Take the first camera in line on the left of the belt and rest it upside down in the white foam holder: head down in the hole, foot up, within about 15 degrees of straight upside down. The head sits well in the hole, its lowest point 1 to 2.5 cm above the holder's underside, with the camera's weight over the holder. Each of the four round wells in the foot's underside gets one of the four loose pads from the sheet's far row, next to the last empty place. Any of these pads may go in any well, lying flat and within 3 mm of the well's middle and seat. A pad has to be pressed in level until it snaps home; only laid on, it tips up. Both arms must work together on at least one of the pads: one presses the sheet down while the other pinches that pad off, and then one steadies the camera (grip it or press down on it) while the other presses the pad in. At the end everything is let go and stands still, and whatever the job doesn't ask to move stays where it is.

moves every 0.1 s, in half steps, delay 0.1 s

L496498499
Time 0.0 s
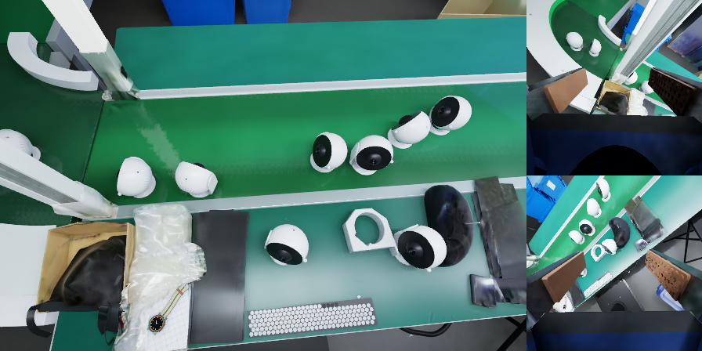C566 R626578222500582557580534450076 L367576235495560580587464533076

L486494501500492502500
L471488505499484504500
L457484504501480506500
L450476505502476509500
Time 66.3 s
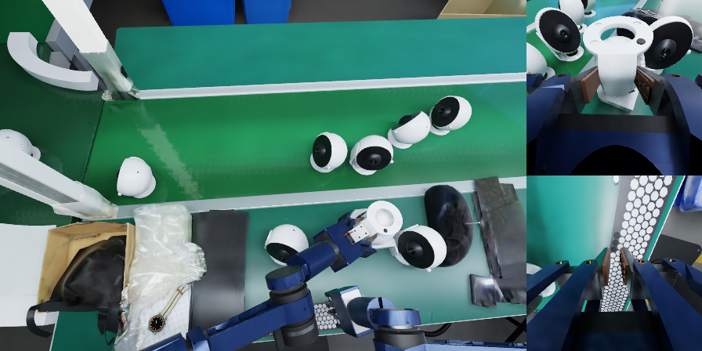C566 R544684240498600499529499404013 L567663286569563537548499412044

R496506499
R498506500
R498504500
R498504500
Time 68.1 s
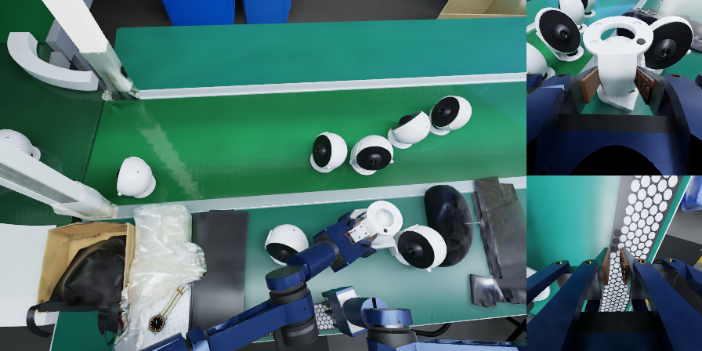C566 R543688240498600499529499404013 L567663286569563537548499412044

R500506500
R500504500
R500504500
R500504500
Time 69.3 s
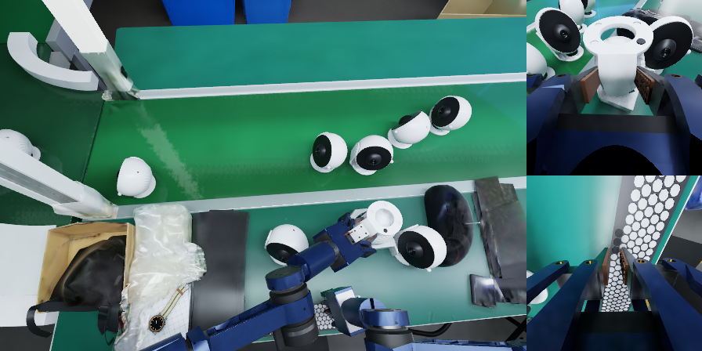C566 R543690240498600500529500404013 L567663286569563537548499412044

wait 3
R500500500500500500495
R500500500500500500495
R500500500500500500495
R498500500500500500495
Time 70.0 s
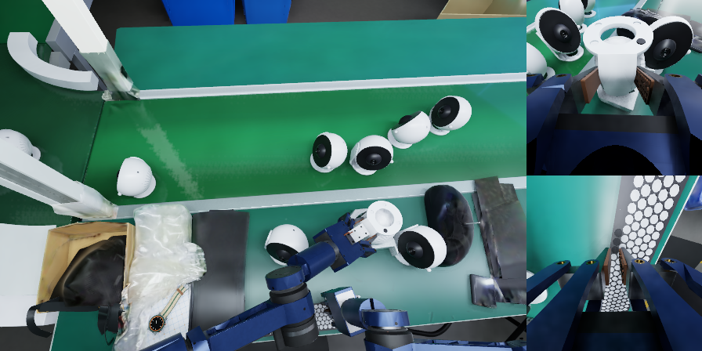C566 R543690240498600500529500404009 L567663286569563537548499412044

R500500498500500500495
R500500500500500500495
hold
hold
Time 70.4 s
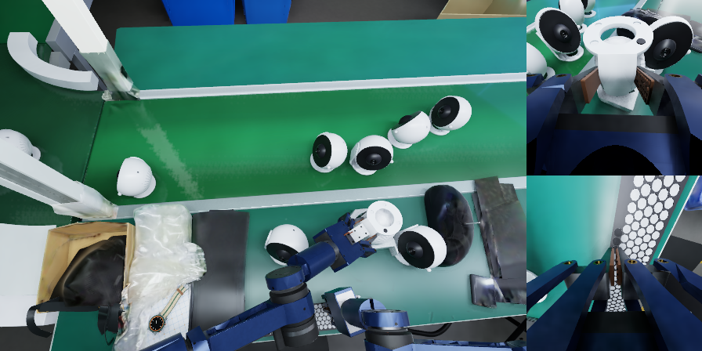C566 R543690240498600499529500404002 L567663286569563537548499412044

hold
R500498500500500500509
R500494500
R500488502
R500484502
R502480502
R506476503
R509474508
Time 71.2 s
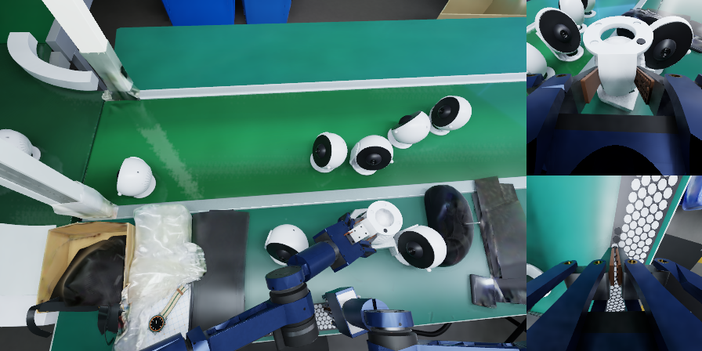C566 R543686240498600499529500404002 L567663286569563537548499412044

R512476510
R507486507
R502496502
hold
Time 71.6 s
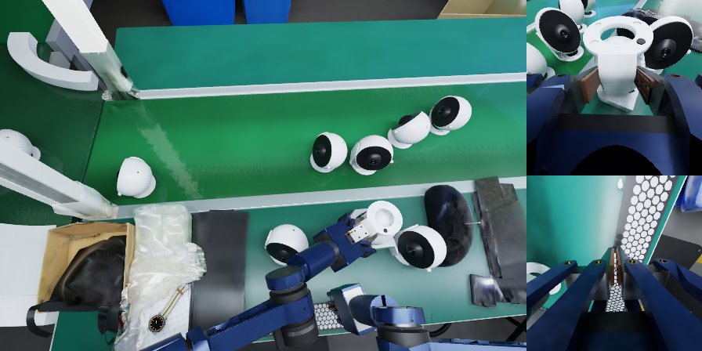C566 R544682241498600500529500404002 L567663286569563537548499412044

hold
R509494506
R518488512
R520484512
R520482512
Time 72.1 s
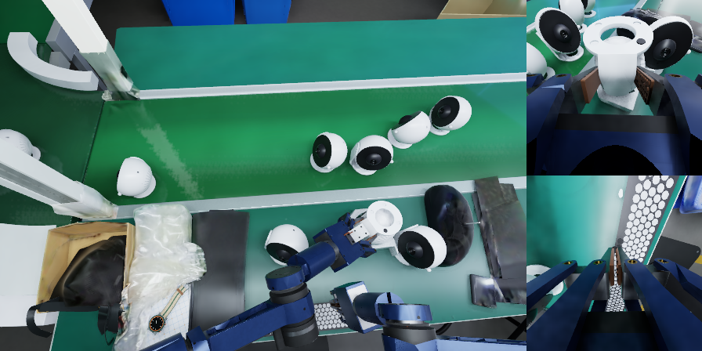C566 R547680242498600499529500404002 L567663286569563537548499412044

R518482512
R518482512
R519482510
R519482510
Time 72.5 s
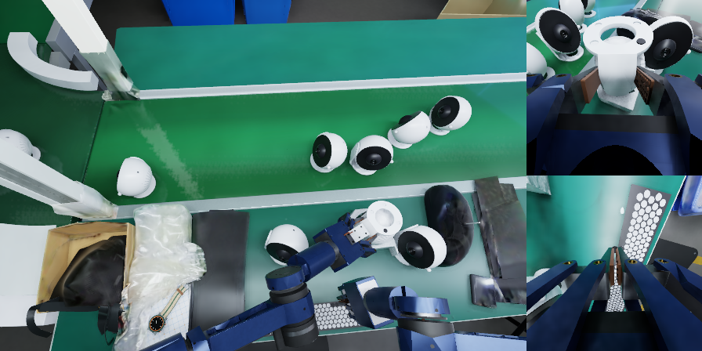C566 R551677245498600499529500404002 L567663286569563537548499412044

R519482510
R519480510
R518480512
R518482512
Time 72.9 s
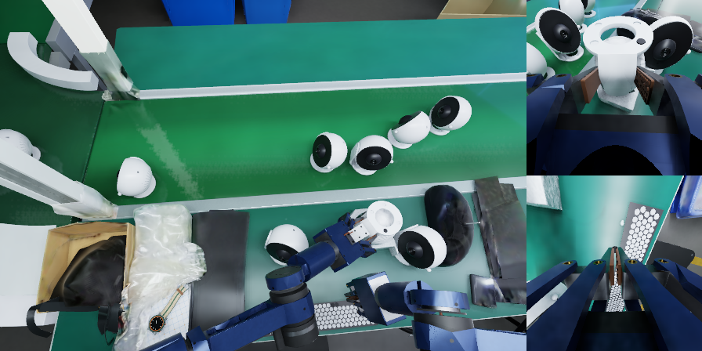C566 R555673246498600499529500404002 L567663286569563537548499412044

R516482511
R516482511
R518480512
R518480512
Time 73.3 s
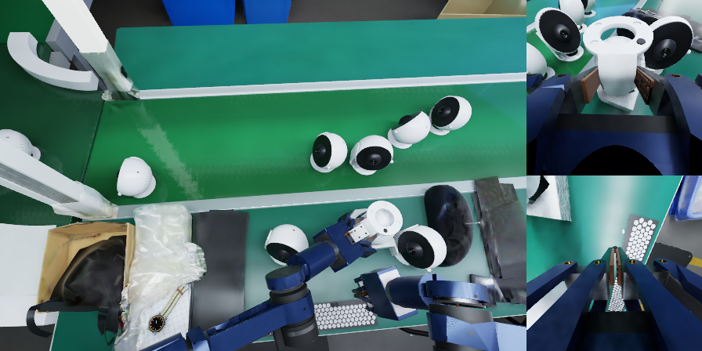C566 R559669249498600499529500404002 L567663286569563537548499412044

R518480512498500502500
R516482511
R516482515
R517482515
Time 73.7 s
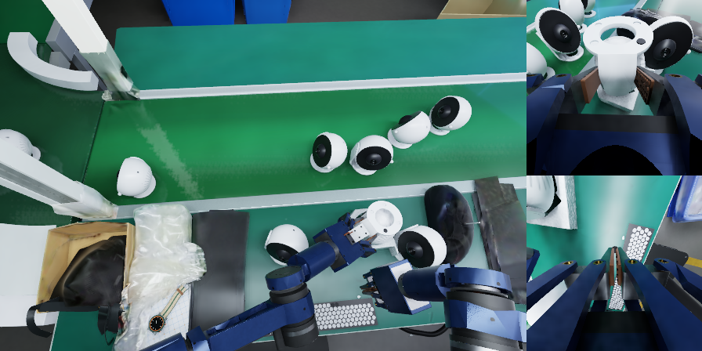C566 R562665251497600498530499405002 L567663286569563537548499412044

R518482513
R516482515
R515484517
R515484517
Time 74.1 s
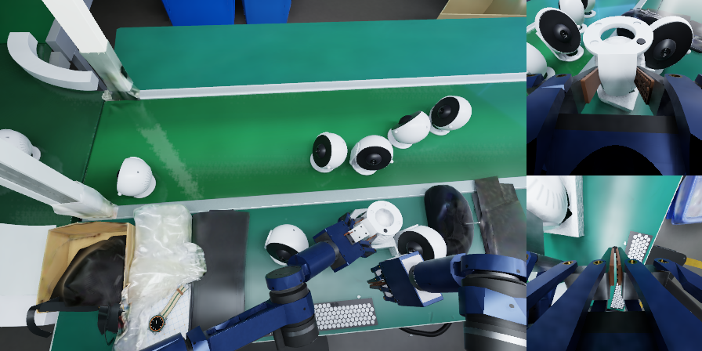C566 R566661254497600498530499405002 L567663286569563537548499412044

R515484517
R515486517
R515486519
R515486519
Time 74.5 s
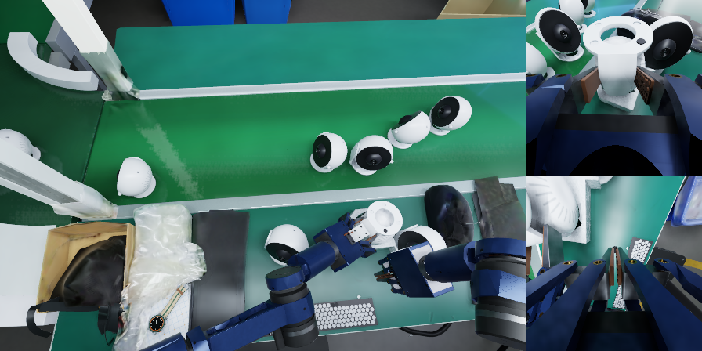C566 R569658258497600498530499405002 L567663286569563537548499412044

R514486521
R514488521
R514488521
R512490521
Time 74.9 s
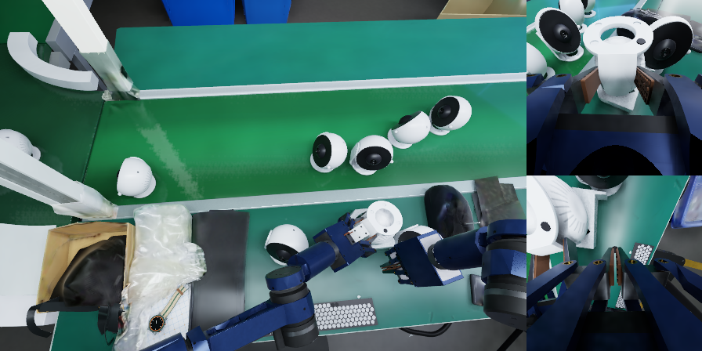C566 R572656262497600498530499405002 L567663286569563537548499412044

R512490523498500500500
R512490523
R512492525
R512492525
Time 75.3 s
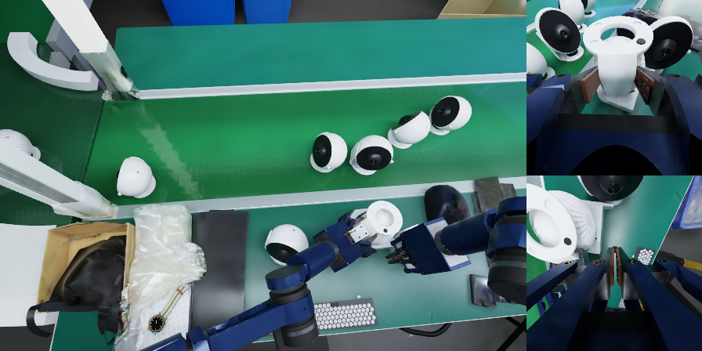C566 R576654267497600497529498404002 L567663286569563537548499412044

R510492524
R510494524
R510496524
R510496524
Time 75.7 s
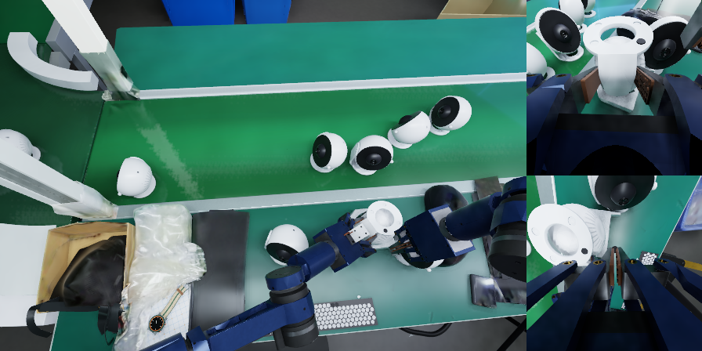C566 R578653273498600497529498404002 L567663286569563537548499412044

R506498513
R504498513
R505498519
R507498520
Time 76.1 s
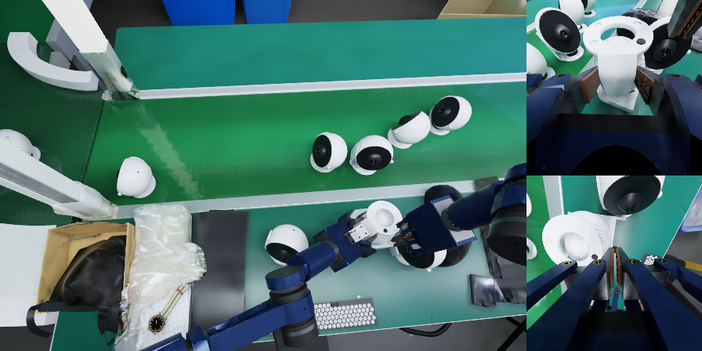C566 R579652276498600497529498404002 L567663286569563537548499412044

R505498515
R505498515
R503500515
R504500513
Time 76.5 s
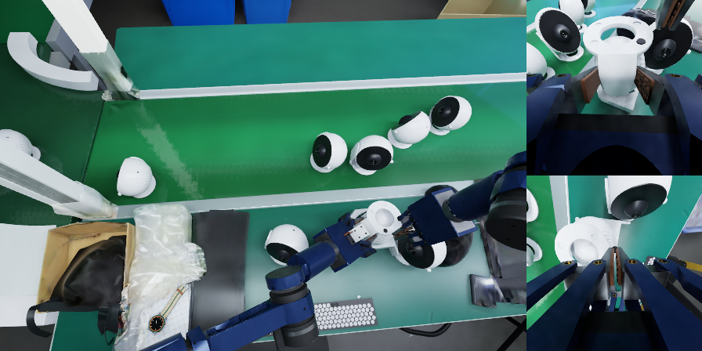C566 R580652280498600497529498404002 L567663286569563537548499412044

R504498511
R502498511
R502500511
R502500509
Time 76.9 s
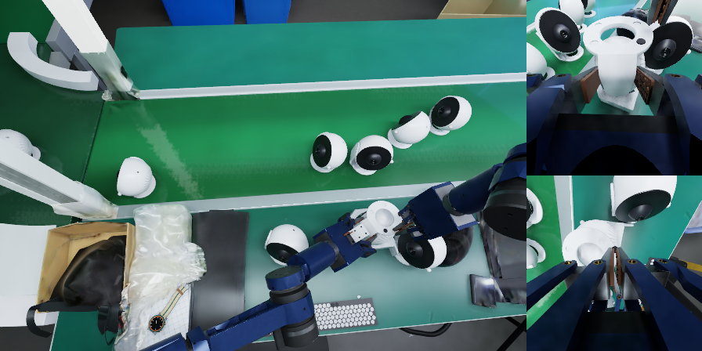C566 R581652282498600497529498404002 L567663286569563537548499412044

R501500508
R501500506498500500500
R501500506
R501500506
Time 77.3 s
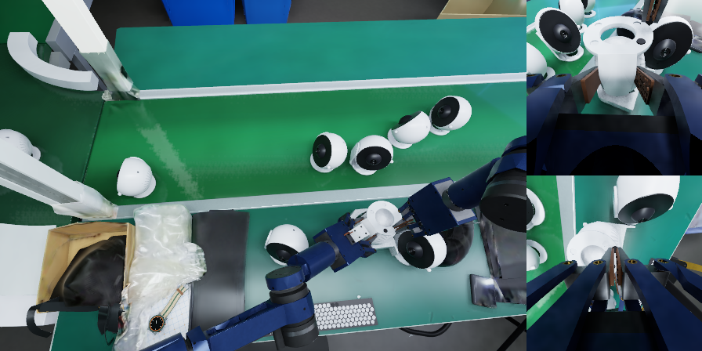C566 R582652284498600496529497404002 L567663286569563537548499412044

R501500504
R501500504
R501500504
R501500504
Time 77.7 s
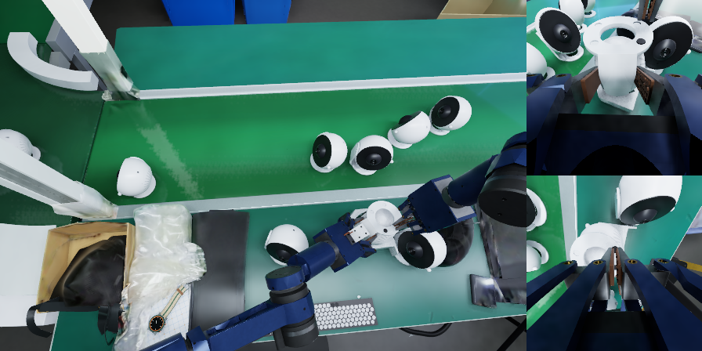C566 R582652285498600496529497404002 L567663286569563537548499412044

R501500504
R501500504
R501500504
R499500504
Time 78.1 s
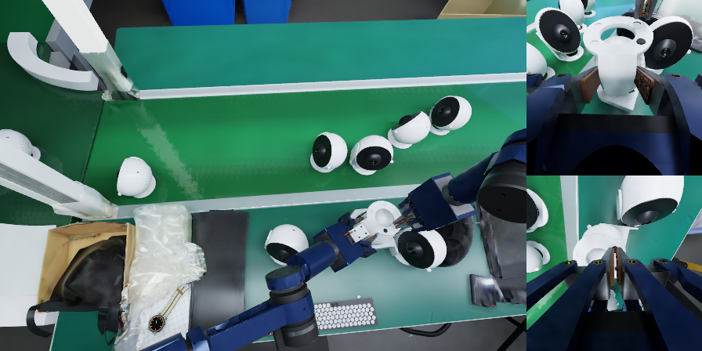C566 R582652286498600497529497404002 L567663286569563537548499412044

R499500504
R501500504
R501500504
hold
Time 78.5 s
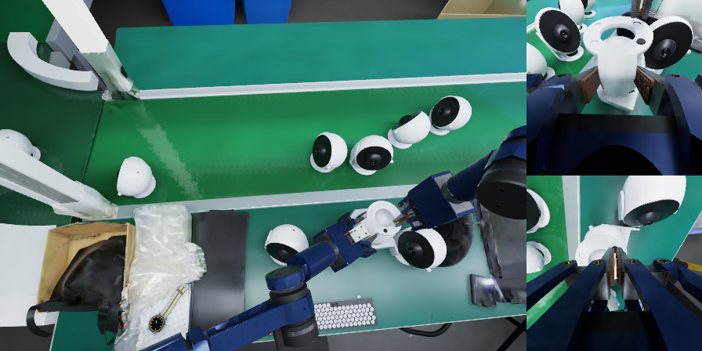C566 R582652287498600497529497404002 L567663286569563537548499412044

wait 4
R500502500
R500504500
R500504502
R500506500
R500506500
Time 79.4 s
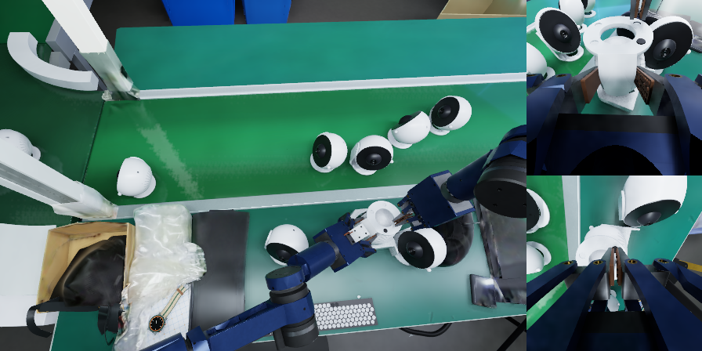C566 R582652287498600496529497404002 L567663286569563537548499412044

R500506500
R500504500
R500504498
R500504500
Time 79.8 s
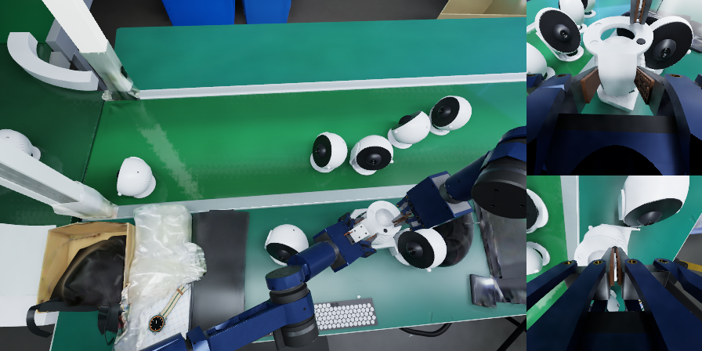C566 R582653287498600496529497404002 L567663286569563537548499412044

R500506500
R500506500
R500504498
R500504500
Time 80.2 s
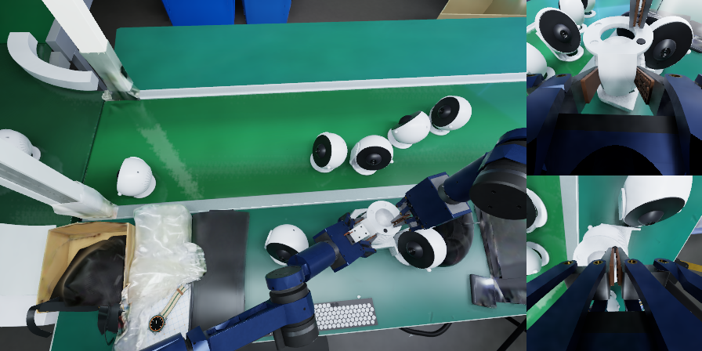C566 R582654287498600496529497404002 L567663286569563537548499412044

R500504500
R500504500
R500504500
hold
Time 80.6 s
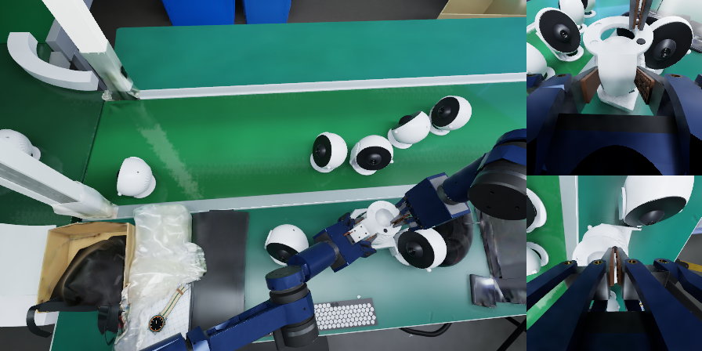C566 R582655287498600496529497404002 L567663286569563537548499412044

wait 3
R500500498
R500498498
R500498500500500502514
R500498500500500502505
R500496500500500500508
R500494500
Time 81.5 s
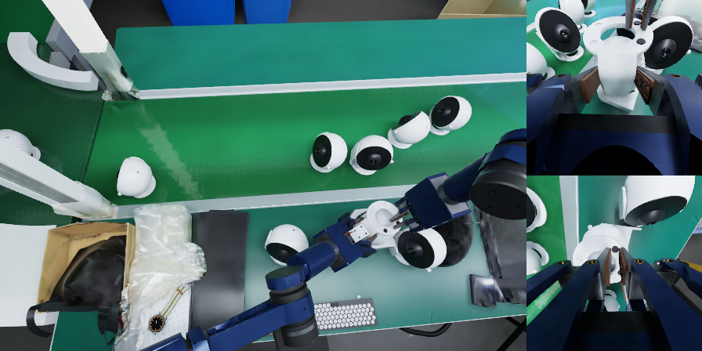C566 R582655287497600496529497404009 L567663286569563537548499412044

R500490500500500500505
R500484502
R500490502
hold
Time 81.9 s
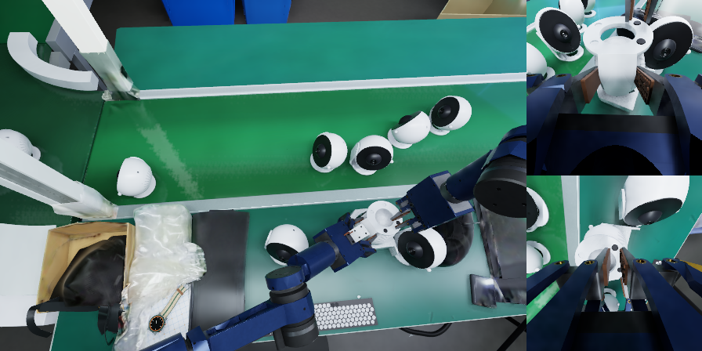C566 R582652287497600496530497405013 L567663286569563537548499412044

hold
hold
R498500491
R491500472
R481500450
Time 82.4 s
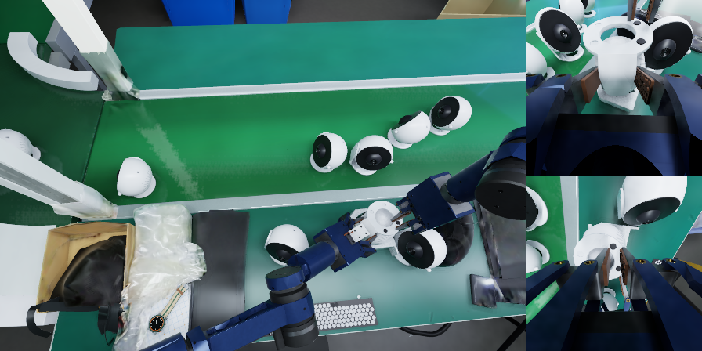C566 R581652284497600496530497405013 L567663286569563537548499412044

R475500426500500498500
R472500409
R472498399
R476498398
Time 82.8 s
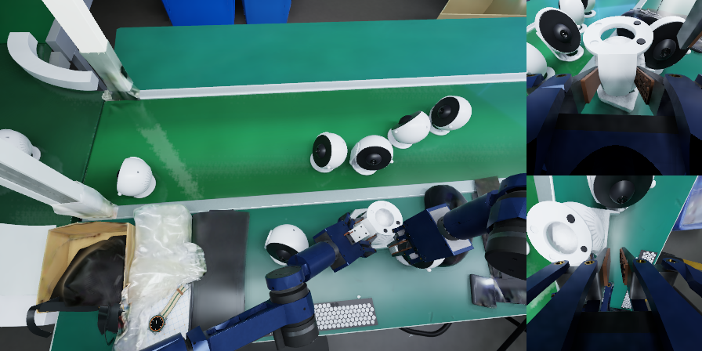C566 R575652265498600496529497404013 L567663286569563537548499412044

R481498407
R486498424
R494498458
R497498483
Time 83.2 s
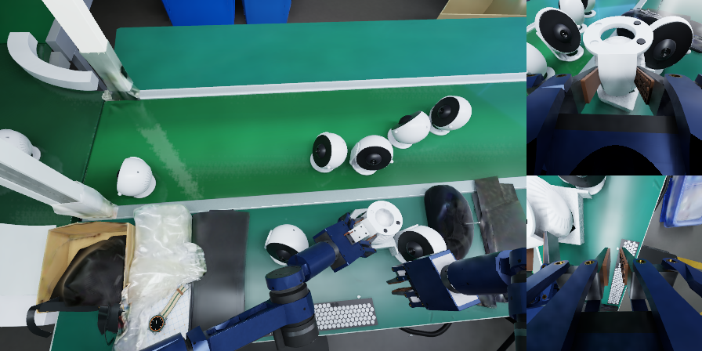C566 R572652250498600496529497404013 L567663286569563537548499412044

hold
hold
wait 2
R496510501
R483538505502500498500
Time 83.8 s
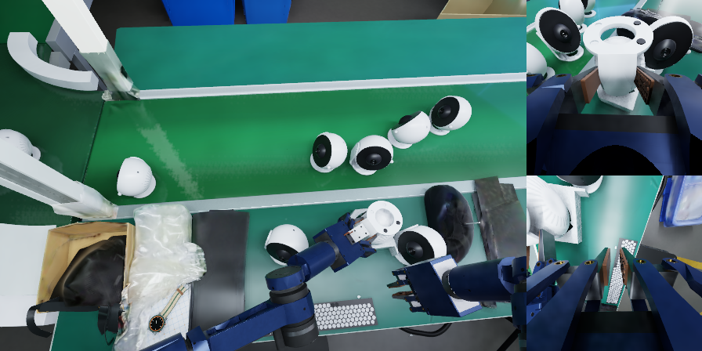C566 R572652250498600497529497404013 L567663286569563537548499412044

R465570502503500494500
R445596488
R427614474500498498500
R418614460
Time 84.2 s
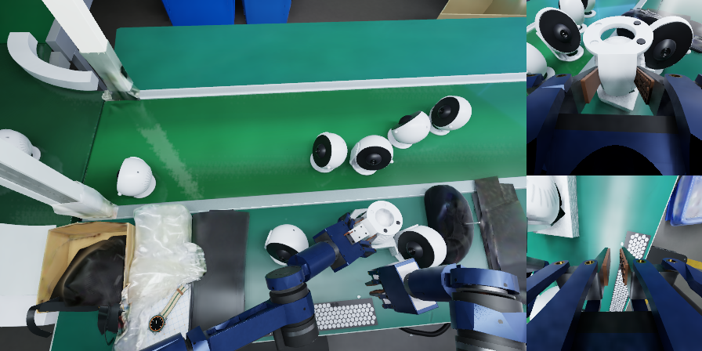C566 R561671249500600499528499404013 L567663286569563537548499412044

R416602450500498502500
R428580448499498506500
R452550461
R481518480
